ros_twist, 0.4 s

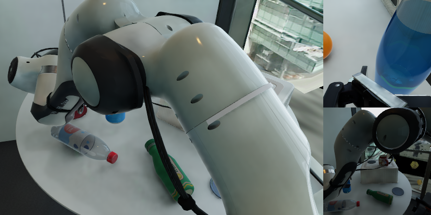R 688 225 72, 38 -71 -59, -88 -48 2, 88. Camera -123 217 702, 77 -14 -62, -12 -99 8

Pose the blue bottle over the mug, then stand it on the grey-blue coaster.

twist: {linear: {x: 0.001, y: -0.003, z: -0.003}, angular: {x: 0.00, y: 0.00, z: 0.00}}
gripper: {position: 0.088}
